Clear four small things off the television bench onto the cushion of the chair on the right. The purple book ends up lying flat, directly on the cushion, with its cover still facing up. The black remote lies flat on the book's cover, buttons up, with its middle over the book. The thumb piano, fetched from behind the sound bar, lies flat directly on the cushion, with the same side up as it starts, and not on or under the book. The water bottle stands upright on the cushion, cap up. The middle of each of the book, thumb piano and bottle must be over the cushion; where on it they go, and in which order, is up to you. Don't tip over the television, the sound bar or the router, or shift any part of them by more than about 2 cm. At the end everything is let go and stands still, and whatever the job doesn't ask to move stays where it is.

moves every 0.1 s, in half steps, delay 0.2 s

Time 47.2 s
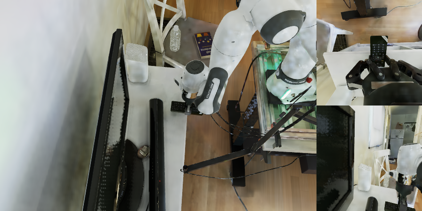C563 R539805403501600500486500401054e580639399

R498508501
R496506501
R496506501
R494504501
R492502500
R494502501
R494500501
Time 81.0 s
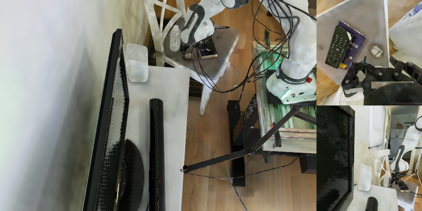C563 R551841522499600500426499432084e586680474

R543394478
R532436477
R521468481
R514488485
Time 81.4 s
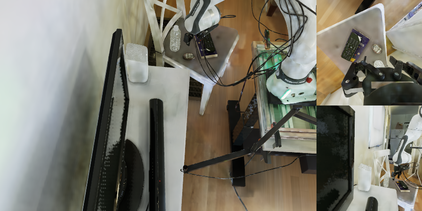C563 R556822522500600499426500433084e589663472

R509496490
R506496493
R503494497
R500494500
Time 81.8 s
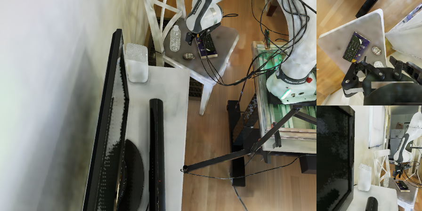C563 R558820520501600498426499433084e590659472

R498494501
R496496501
R496498499
hold
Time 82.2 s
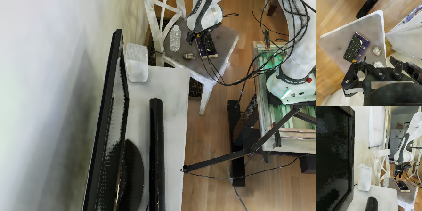C563 R558820520501600498426499432084e591659472

hold
hold
hold
hold
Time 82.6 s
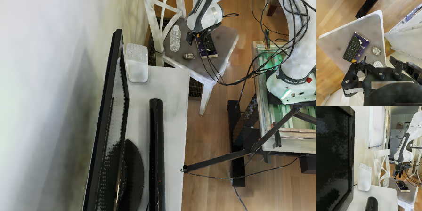C563 R558819520500600498426498433084e591658472

hold
hold
hold
hold
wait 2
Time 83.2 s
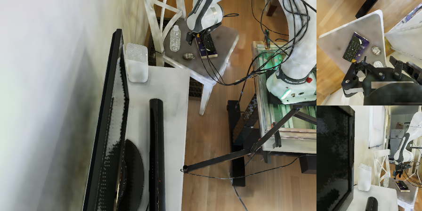C563 R558819520500600498426499433084e591658472

hold
hold
hold
hold
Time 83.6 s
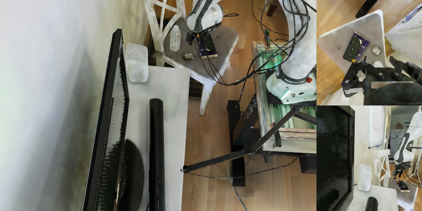C563 R558819520500600498426499432084e591658472

hold
hold
hold
hold
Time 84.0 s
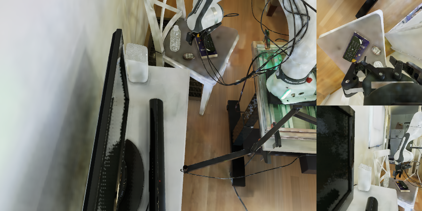C563 R558819520500600498427499432084e591658472

done
